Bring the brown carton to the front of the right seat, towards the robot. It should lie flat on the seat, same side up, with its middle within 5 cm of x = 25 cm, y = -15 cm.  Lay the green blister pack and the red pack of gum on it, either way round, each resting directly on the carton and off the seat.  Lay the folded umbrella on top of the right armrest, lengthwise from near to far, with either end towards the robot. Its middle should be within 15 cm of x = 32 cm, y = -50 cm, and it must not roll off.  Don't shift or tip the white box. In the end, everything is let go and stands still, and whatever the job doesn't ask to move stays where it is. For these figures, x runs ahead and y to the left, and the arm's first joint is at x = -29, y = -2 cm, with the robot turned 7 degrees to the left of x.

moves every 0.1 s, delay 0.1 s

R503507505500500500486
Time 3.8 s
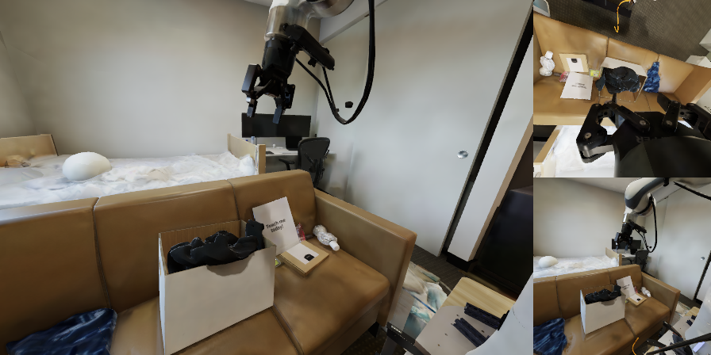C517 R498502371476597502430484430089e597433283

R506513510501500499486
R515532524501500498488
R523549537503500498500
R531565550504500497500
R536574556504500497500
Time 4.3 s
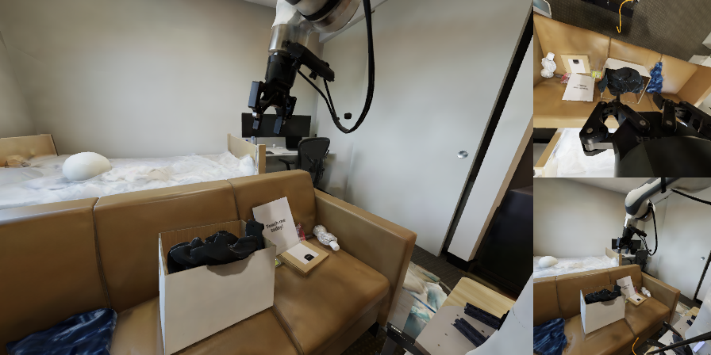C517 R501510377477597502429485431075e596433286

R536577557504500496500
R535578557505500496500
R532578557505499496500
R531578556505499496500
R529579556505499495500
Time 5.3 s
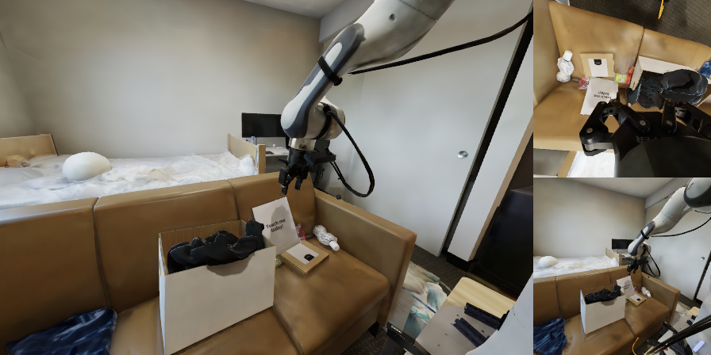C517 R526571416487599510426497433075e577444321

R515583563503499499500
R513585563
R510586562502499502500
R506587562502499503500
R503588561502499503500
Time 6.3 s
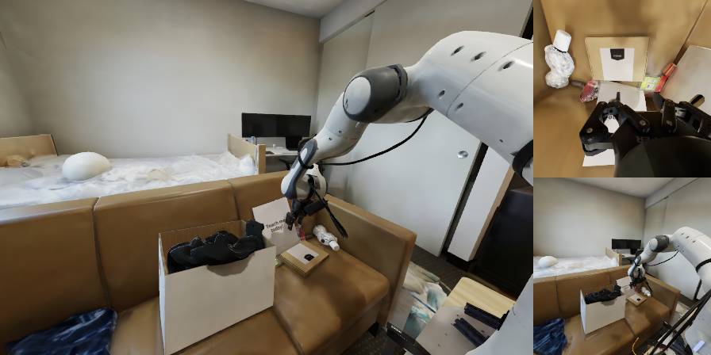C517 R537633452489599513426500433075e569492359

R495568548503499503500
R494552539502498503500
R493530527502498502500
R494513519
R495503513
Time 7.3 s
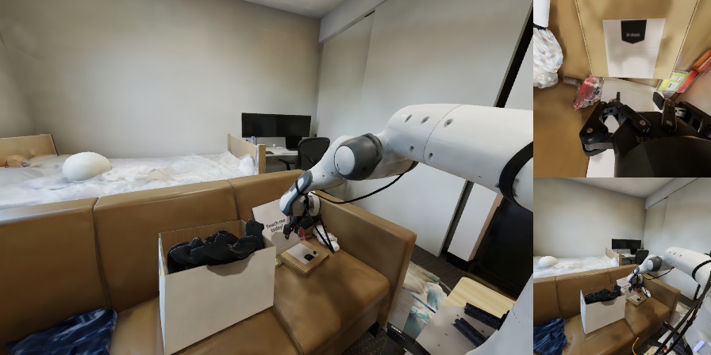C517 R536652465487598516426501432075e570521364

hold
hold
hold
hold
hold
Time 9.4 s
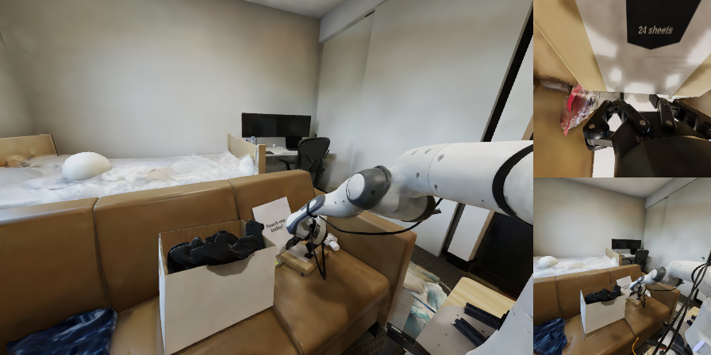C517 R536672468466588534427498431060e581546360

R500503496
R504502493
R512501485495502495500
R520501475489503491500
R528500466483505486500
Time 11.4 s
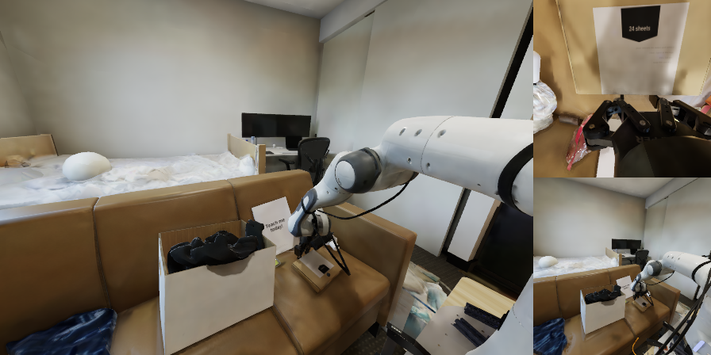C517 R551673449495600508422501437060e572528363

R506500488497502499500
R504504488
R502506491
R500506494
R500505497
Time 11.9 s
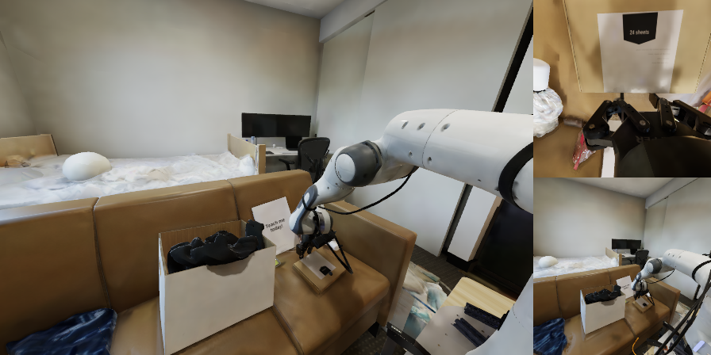C517 R553671447496600505421500439060e571524364

R500504500
R500503501
R500503502
R499503502
R499503502
R499503502
R499503502
R499503502
R499502502
R500502502
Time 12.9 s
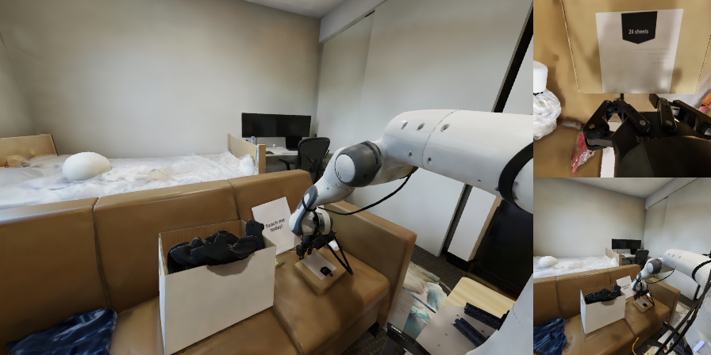C517 R553672446496600505421500439060e571524364

hold
hold
hold
R500498501
R500498501
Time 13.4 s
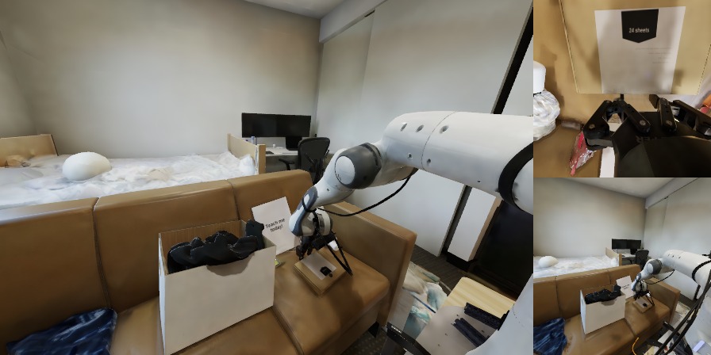C517 R553673446496600505421500439060e571525364

R500498501
R498490503
R496482505
R485472506500501503470
R475463506500502506470
R452467500499507516473
R434475493498510526483
R424485487498512532493
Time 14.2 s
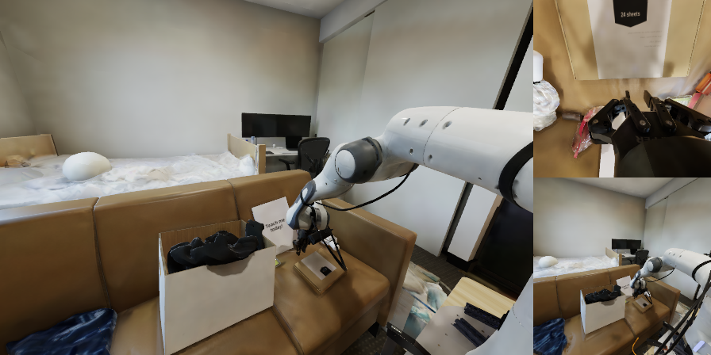C517 R542666449485599506417490445030e573523364

R424491489500513534500
R440494494502511528500
R454497497503508522500
R474498500503505513500
R485497504504502507500
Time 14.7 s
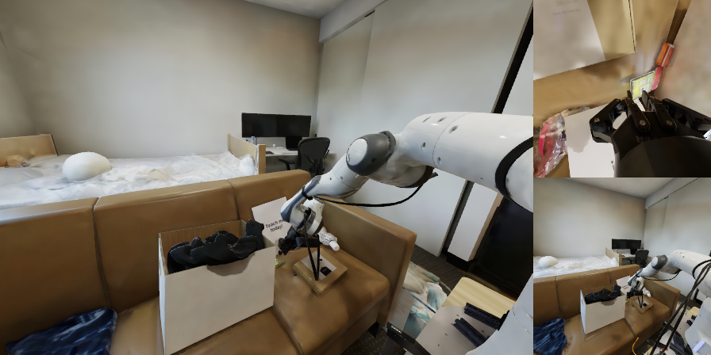C517 R521664445455589507418462456030e580525366

R492495507504501504500
R494494508504500502500
R495494507504500502500
R496495506504500502500
R497496505503500501500
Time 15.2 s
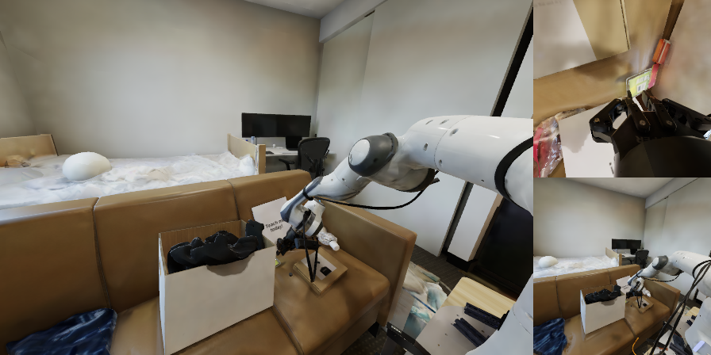C517 R518664446452587509419460457030e582526366

R499498502
hold
hold
hold
hold
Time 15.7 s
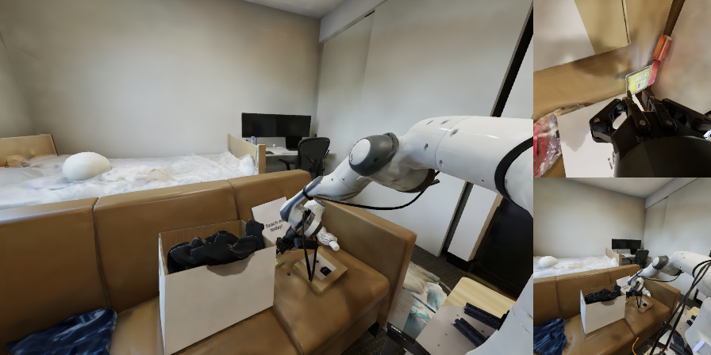C517 R518664446451587510419460457030e582528366

hold
R499506500
R497512501
R493523504
R489532508
R487533509
R487532509
R491523509
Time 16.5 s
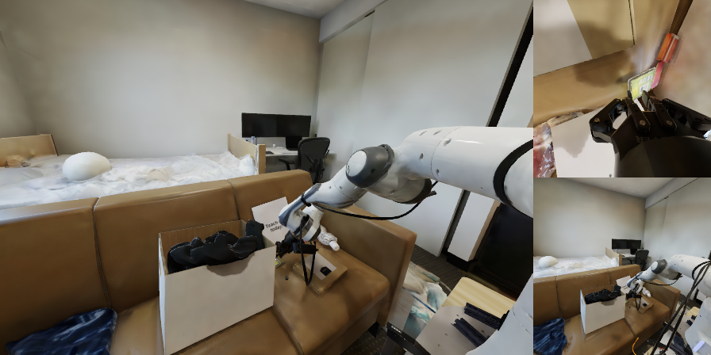C517 R516672447450586511420459457030e580535364

R495514508
R498507507
R500503505
R497502498
R494503492499498498500
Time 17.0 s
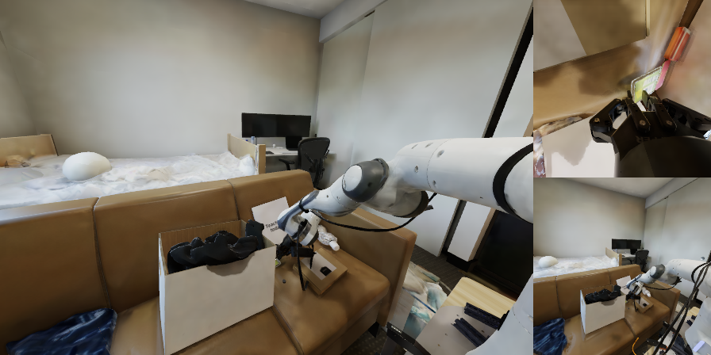C517 R514675448450586512420459457030e577542361

R489503485
R488504480
R490503477e491485503
R492501474e494481505
R497497473
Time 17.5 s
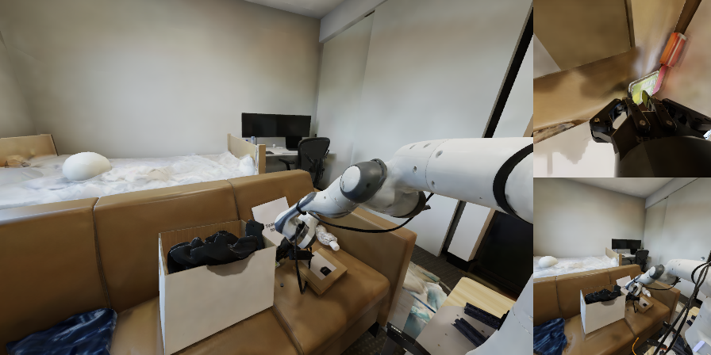C517 R510677444450586512420459456030e576542361

R503494469
R507494465497499498500
R509493462496498498500
R508493458493497497500
R507494455490497496500
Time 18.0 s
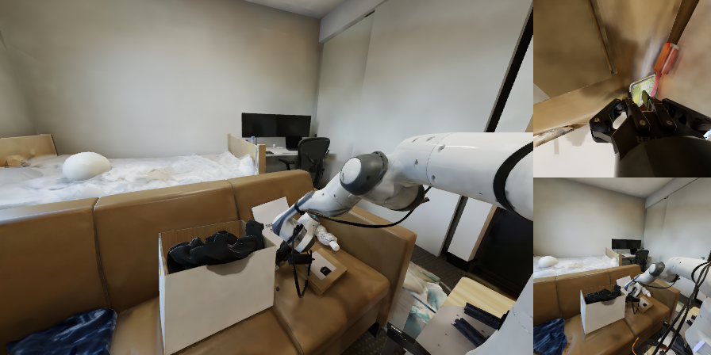C517 R511676438451587512419461456030e576537363

R506494455489497496500
R505495457489497495500
R506495467491498495500
R506494477493499496500
R506493484495500497500
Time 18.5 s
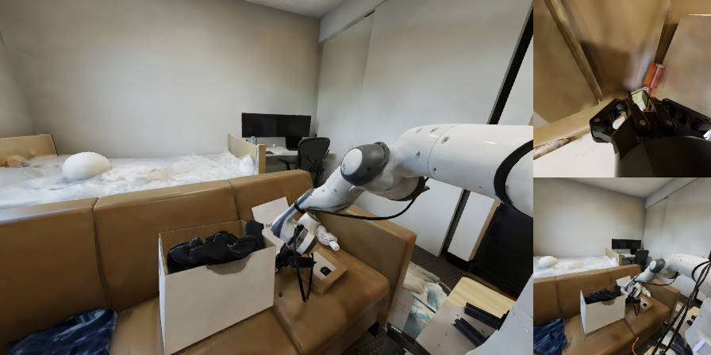C517 R511676428453588505419460457030e576531364

R506493488496500498500
R510487493496500498500
R513482497496500498500
R514470503490511499500
R512460506484523501500
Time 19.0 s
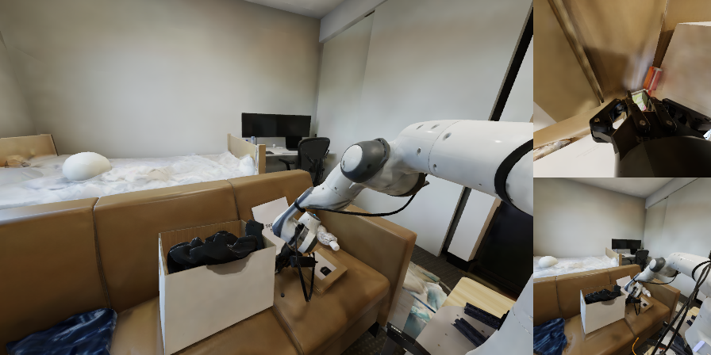C517 R513674428454589503418459460030e576527365

R509462505478534502500
R506467501474540503500
R504478497472544503500
R503486495471546502500
R501494495470547502500
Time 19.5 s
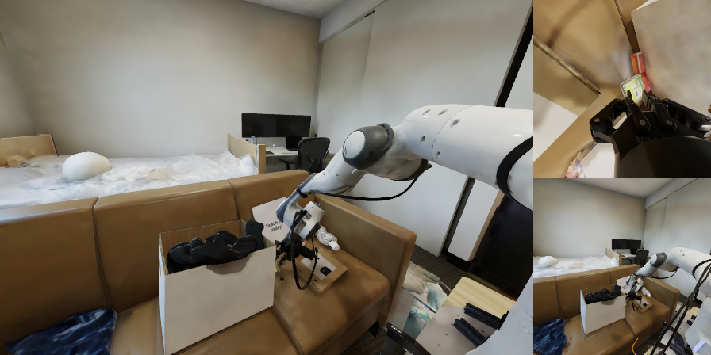C517 R515664432450587502415451516030e576519366

R499497497470547503500
R497501500471547503540
R495504504471547503540
R493508508472547504540
R491513510472548504540
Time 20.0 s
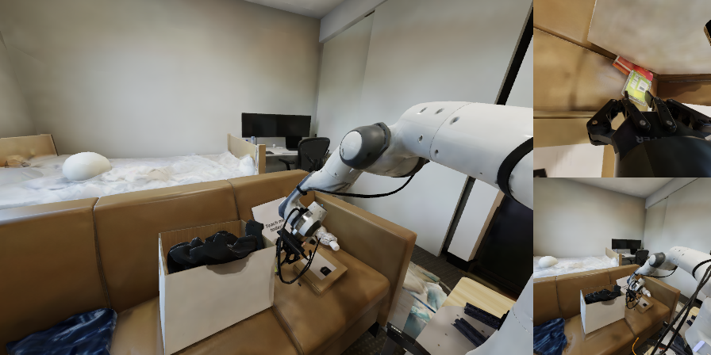C517 R516664432448585501441463572047e574519365

R491516509477540503537
R491517507481531503528
R492514505488519502519
R493510504493511502509
R495507503497506501500
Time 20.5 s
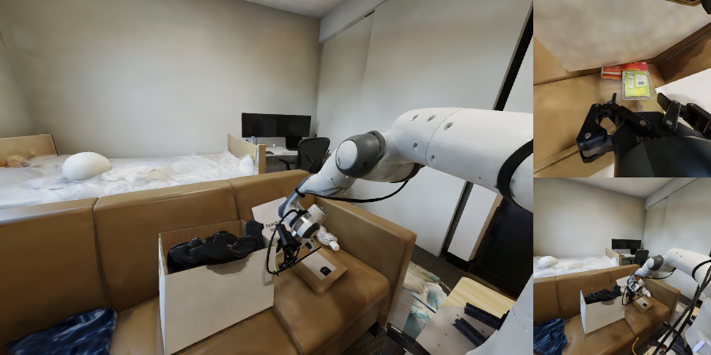C517 R514667434446584503478482596089e571523364

R496505502498503501500
R496504502
R496504501
R496504501
R497504500
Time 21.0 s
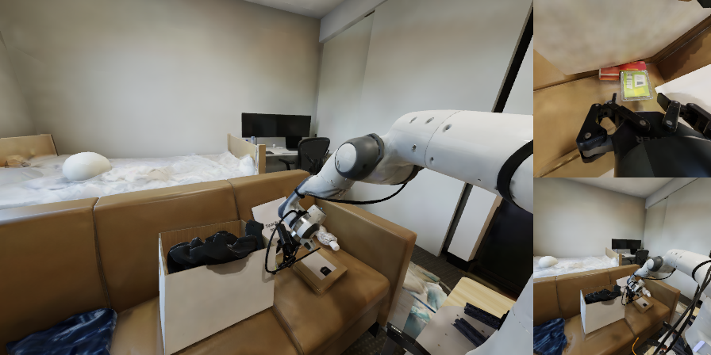C517 R514668435446584503482484597089e571524364

R499502500
hold
hold
hold
hold
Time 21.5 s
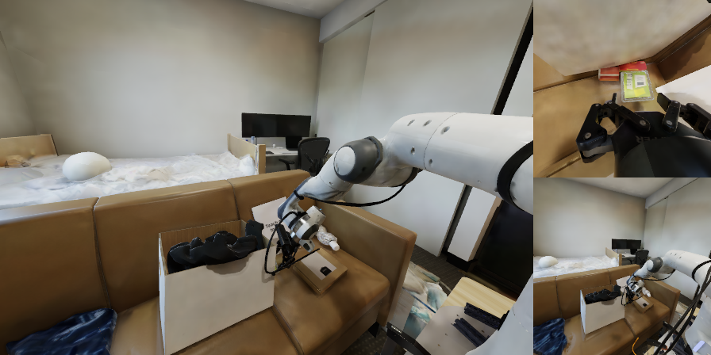C517 R513669435445584503482484597089e570526363

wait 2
R496503501502498499500
R492506503503497499500
R484514506506494497500
R479523508508492496500
R477530507507492496500
R478536507506495497500
R483534507504497498500
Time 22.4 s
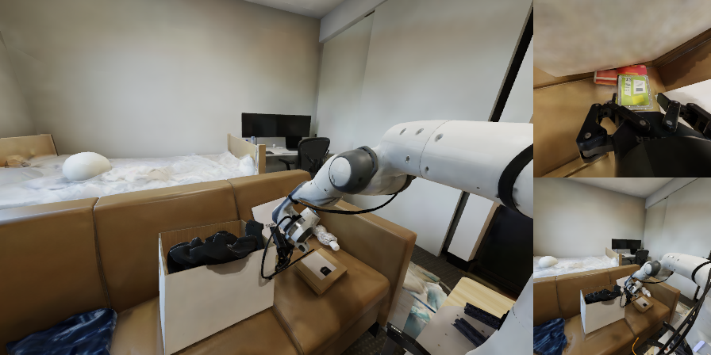C517 R506674436447585504476480595089e566534360

R488530508503498498500
R494520508
R498512508
R500506507
R501503506
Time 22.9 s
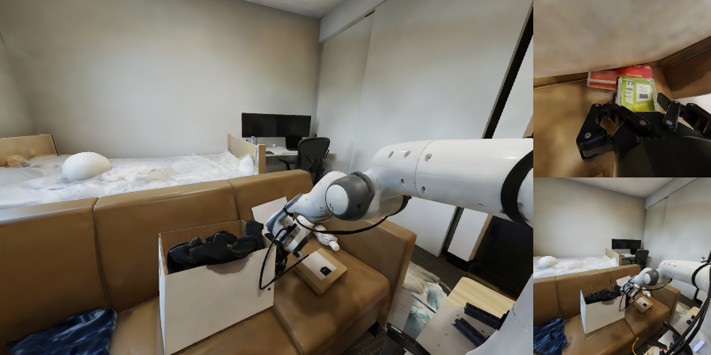C517 R502680437448585505474478594089e564545355

R502503504
R502503502
R502503500
R501502499
R501501499500500500460
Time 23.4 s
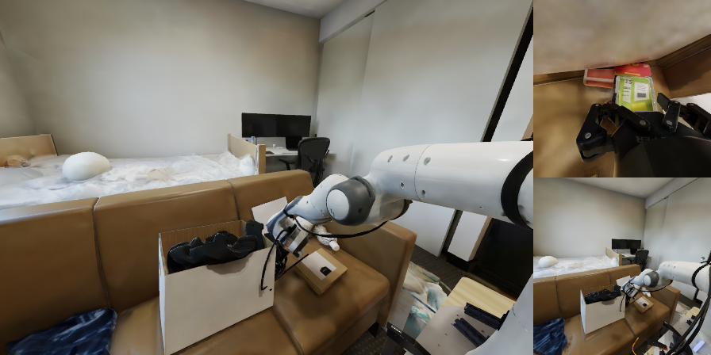C517 R502681438448585506474478594089e564547354

R501500499500500500460
R501500499500500500460
R502502499500500500460
R503502499500500500460
R503502499500500500460
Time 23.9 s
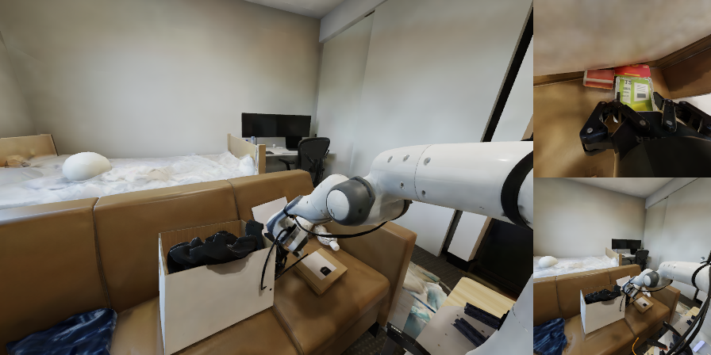C517 R502681438448585505474478594074e564547354

R503502499500500500460
R503502499
R503502499
R503502499
R503502499
R503501499
R502501499
R502501499
R502501499
R502501499
R502501499
R502501499
R502501499
R502501499
R502501499
R502501499
R502501499
R502501499
R509498501
R515494502
R523487504
R531479506500499499490
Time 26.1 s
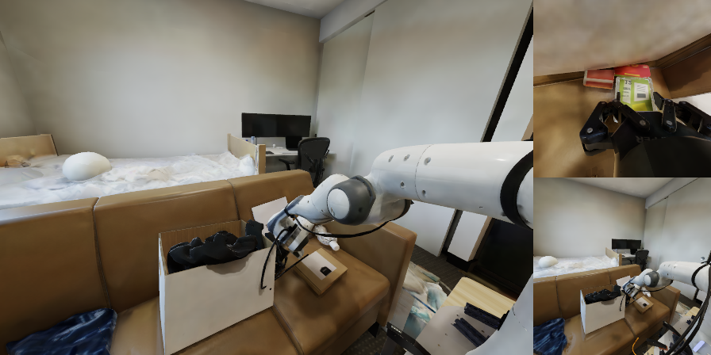C517 R503680438447584505474478594074e566545356

R535459507499495502490
R535441507498492505490
R532423505496489508490
R524409500494486512490
R528410491492484514490
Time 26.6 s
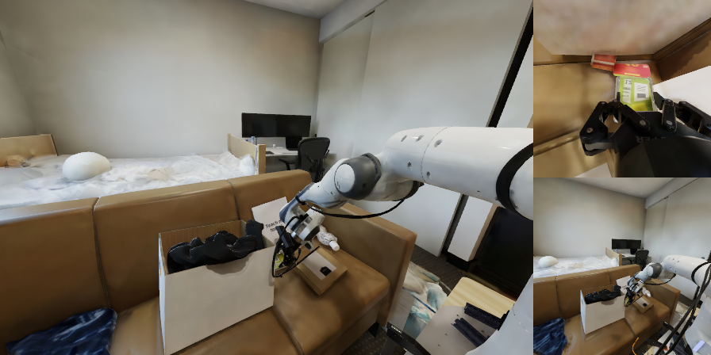C517 R518668442443582500467477592074e575532363

R538419483492481515490
R553443474492481515490
R564464470492482515490
R570480469493483514490
R571488471493483514490
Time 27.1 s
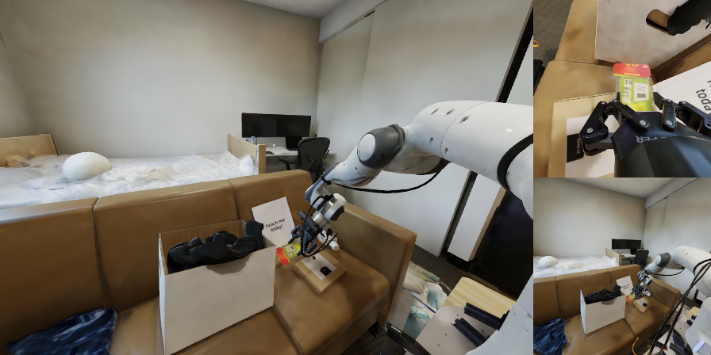C517 R540652435432570479451478585074e592519368

R560497478495484512490
R550505486496486511490
R527518497498490507490
R508529505499494504490
R494528510500496502490
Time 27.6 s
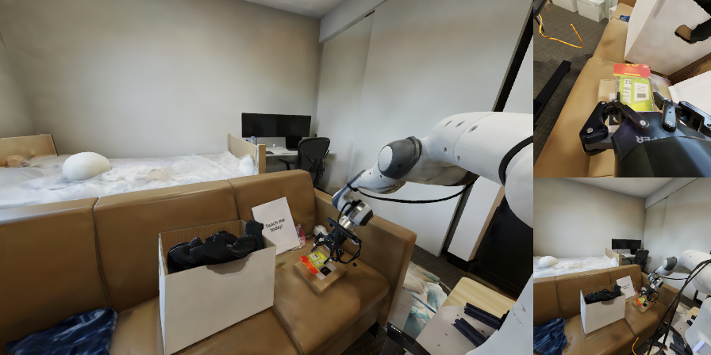C517 R563657425427559466443476579074e605528367

R489523512501497500490
R489511513
R490500514
R492492514
R492491514
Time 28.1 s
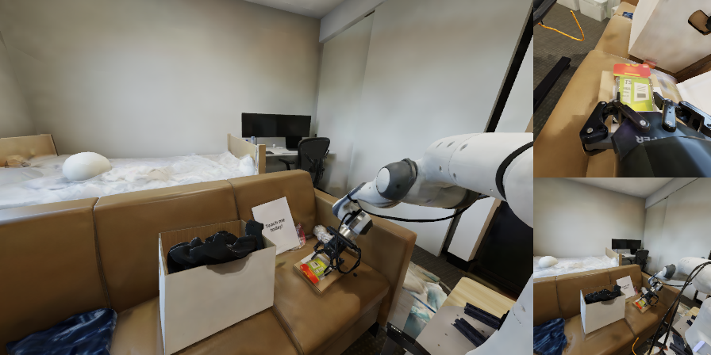C517 R562665424427558465442474578074e605540364

R492491513e491509498
R493493511
R496495508
R498497505
R500498502
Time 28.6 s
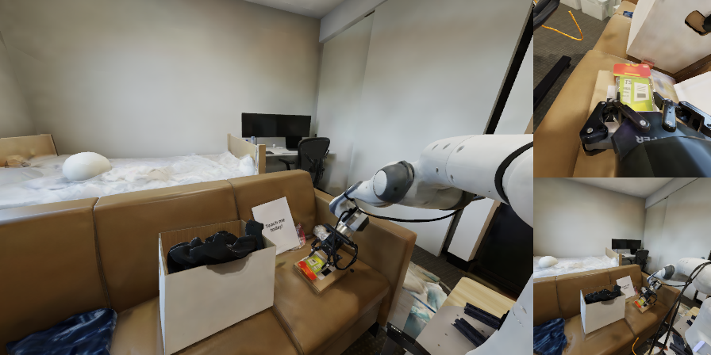C517 R559663427429560464440475577074e603541364

R502499501
R502499500
hold
hold
R499498500
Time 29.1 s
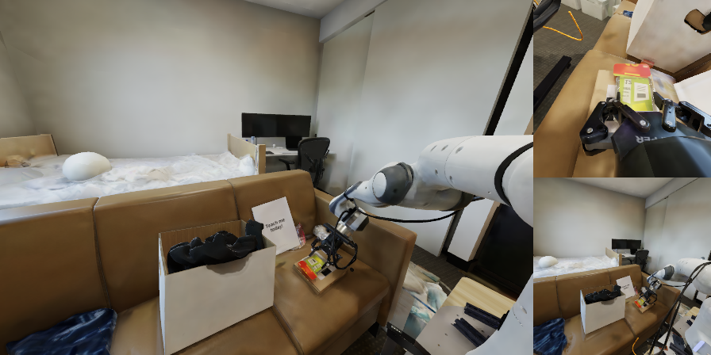C517 R560663428429560464441476577074e602542364

R499498500
hold
hold
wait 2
R500498499500499501516
R499498499500499501516
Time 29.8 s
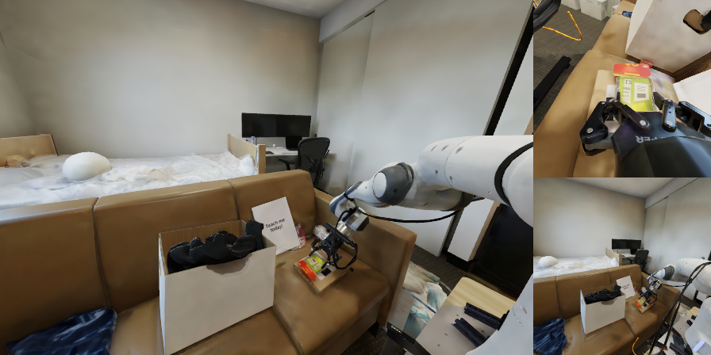C517 R560663428428560464441476577074e603542364

R500498500500500501516
R500498501500500501509
R500491501
R500483502
R495467501500501499500
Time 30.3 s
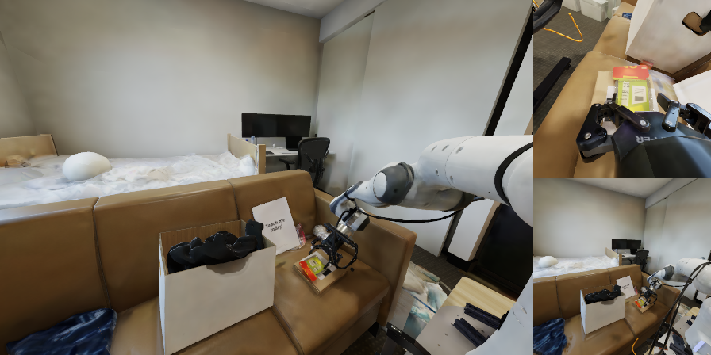C517 R560662428428559464441475577089e603539364

R489453498
R465459492498508495500
R444470486497513490500
R426486477495517486500
R418497470493518484500
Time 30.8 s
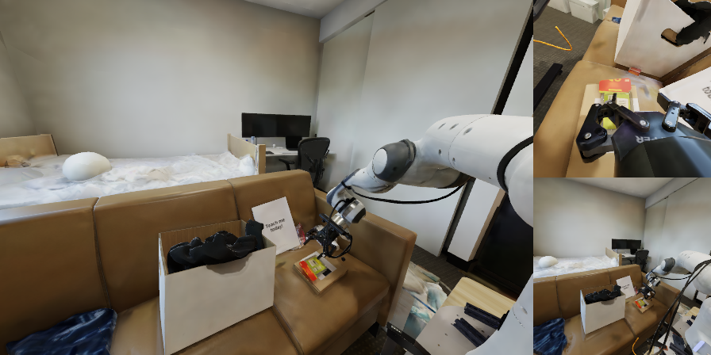C517 R546651430425560472450477583089e598524367

R419505468493519483500
R424509470493520483500
R437521474495516486500
R448532478496512489500
R461545483497507493500
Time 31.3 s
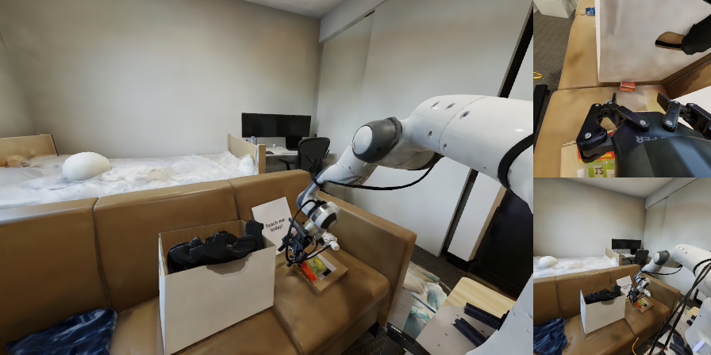C517 R514656420430569481464489593089e582516367

R469556488498505495500
R478554496500505497500
R483548502501505498500
R489533507501504498500
R493520511501504498500
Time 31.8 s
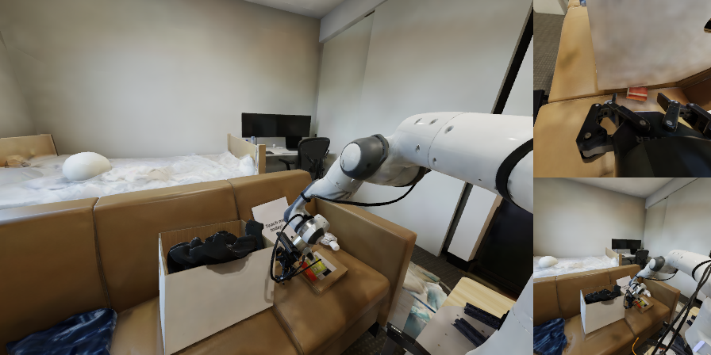C517 R506669414432570481465492593089e575525365

R495511512501503498500
R496507511501503498500
R497506508501503498500
R497506505500502498500
R498507503
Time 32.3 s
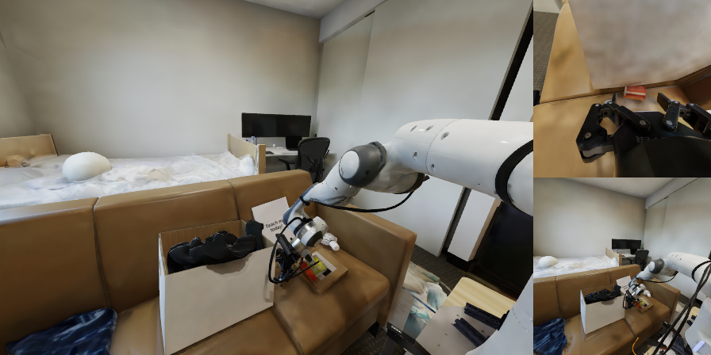C517 R505671416431570483467491594089e575530364

R499506502
R500504501
R501502501
hold
R502499500
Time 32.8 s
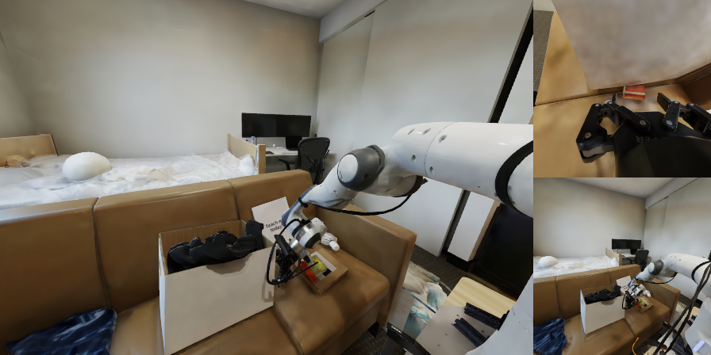C517 R504673417432571484468492595089e574532363

R502499499
R502499499
R502499499
R502499499
R502499499
R502499499
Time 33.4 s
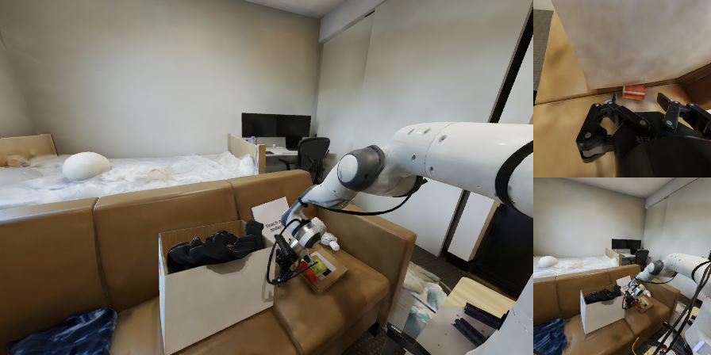C517 R504673417432571483468491594089e574532363

R502499499
R498505499
R494511498
R487522497
R481531496
R478534496
R478532497
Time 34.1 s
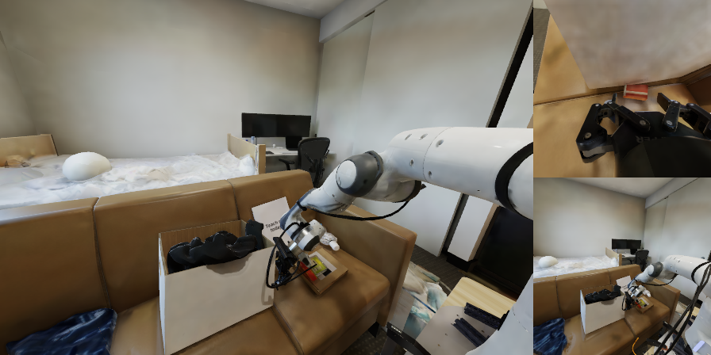C517 R502679416433572483468492594089e572537362

R484523500
R489514503
R490511500502499503500
R492511497502498503500
R492511496502497503500
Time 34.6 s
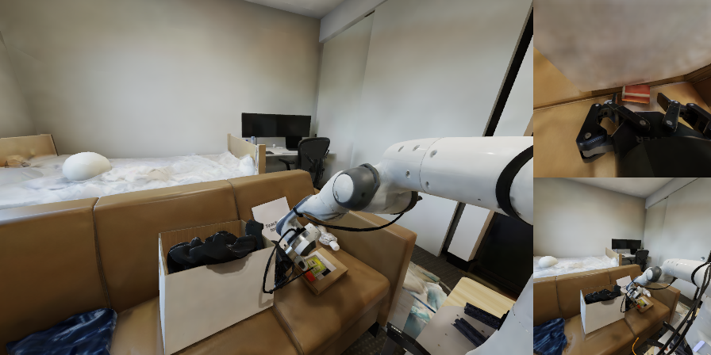C517 R500682417434573484470494595089e570543359

R492510496502497503500
R492510495502497503460
R493510495502497503460
R493510495502497503460
R493510495502497503460
